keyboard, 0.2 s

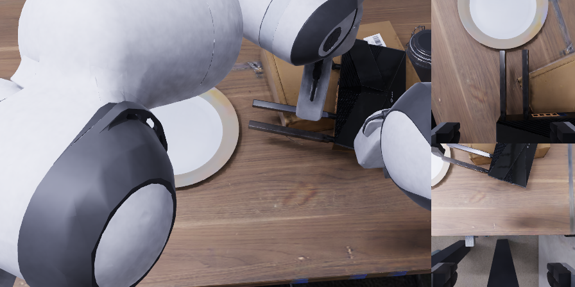R 263 572 334, 1 100 2, 100 -1 7, 78. L 153 657 532, 2 100 0, 23 -1 97, 78. Camera 879, 0 84 54, 100 0 0

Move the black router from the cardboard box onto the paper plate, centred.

L> d6 f11 w4
